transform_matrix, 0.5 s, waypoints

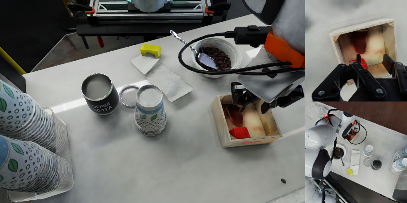R 537 262 92, 1 11 -99, 13 99 11, 44. Camera 745 21 532, -46 -1 -89, 0 100 -2
matrix: -0.991 0.134 0.007 0.537 0.134 0.985 0.109 0.262 0.008 0.109 -0.994 0.092; gripper: 0.044

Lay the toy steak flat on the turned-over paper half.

matrix: -0.999 -0.053 0.005 0.538 -0.053 0.988 -0.147 0.259 0.003 -0.147 -0.989 0.051
